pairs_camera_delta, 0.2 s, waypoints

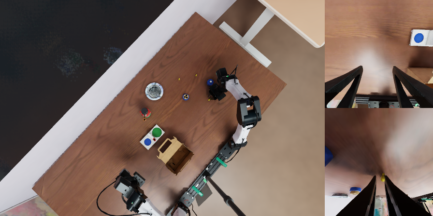R 317 -71 1345, -29 35 89, 60 79 -11, 19. L -160 390 1121, -18 -3 98, 67 -73 11, 62. Camera 1345, -1 -13 -99

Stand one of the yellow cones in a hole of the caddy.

R: position x=+1 y=+7 z=+3 rotation rx=-1.3 ry=+0.4 rz=-0.1 grip=-1 | L: position x=+0 y=+0 z=+0 rotation rx=+0.0 ry=+0.1 rz=+0.1 grip=-1
